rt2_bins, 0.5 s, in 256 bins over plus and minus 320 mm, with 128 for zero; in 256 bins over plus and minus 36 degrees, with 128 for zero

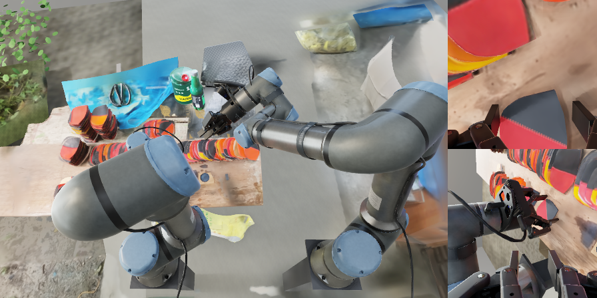R 399 139 226, -35 77 -54, 23 -49 -84, 32. L 325 338 7, 4 0 -100, -48 -88 -2, 74. Camera -137 44 1011, 52 3 -86, 1 -100 -3

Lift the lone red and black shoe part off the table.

0 128 128 128 128 128 128 161 126 125 128 128 128 128 41
